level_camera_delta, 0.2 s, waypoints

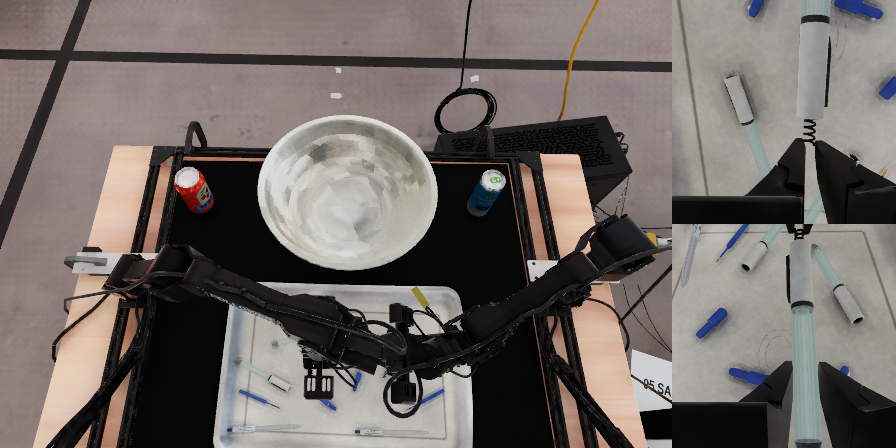R 69 942 157, -78 63 4, 3 -3 100, 13. L -30 917 160, -1 100 1, -2 1 -100, 5. Camera 1024, 0 90 43, 100 0 0

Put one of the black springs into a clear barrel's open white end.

R499498502500500501487 L507502500500501500495
